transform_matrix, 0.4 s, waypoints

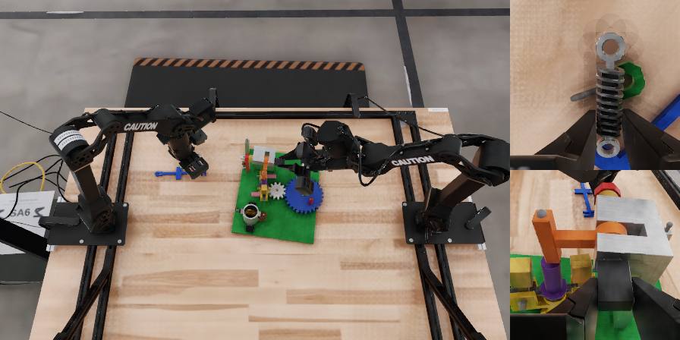R 141 -49 127, 19 85 -50, 98 -15 12, 19. L 195 241 17, 0 0 -100, -77 -64 0, 13. Camera -306 25 1042, 42 0 -91, 0 -100 -1
right matrix: -0.027 0.982 0.186 0.141 0.513 -0.146 0.846 -0.049 0.858 0.119 -0.500 0.127; gripper: 0.019
left matrix: 0.640 -0.768 -0.001 0.195 -0.768 -0.640 0.001 0.241 -0.002 0.000 -1.000 0.017; gripper: 0.013

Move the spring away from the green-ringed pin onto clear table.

right matrix: -0.027 0.982 0.186 0.140 0.513 -0.145 0.846 -0.049 0.858 0.118 -0.500 0.128; gripper: 0.004
left matrix: 0.640 -0.768 -0.001 0.194 -0.768 -0.640 0.003 0.242 -0.003 -0.001 -1.000 0.055; gripper: 0.000
